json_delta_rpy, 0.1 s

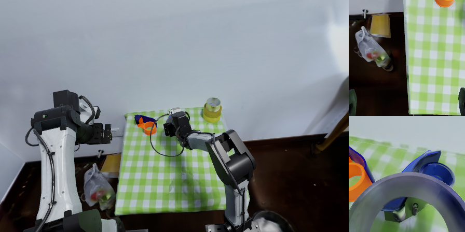R 495 -18 127, 84 23 -50, 27 -96 1, 83. L 282 273 316, 45 1 -89, 1 -100 -1, 97. Camera -121 -11 829, 69 -1 -72, -6 -100 -4

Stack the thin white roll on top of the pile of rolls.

{"right": {"position": {"x": 7.5, "y": -11.6, "z": 3.5}, "rotation": {"roll": 0.0, "pitch": -0.2, "yaw": -1.0}, "grip": 0.81}, "left": {"grip": 1.00}}
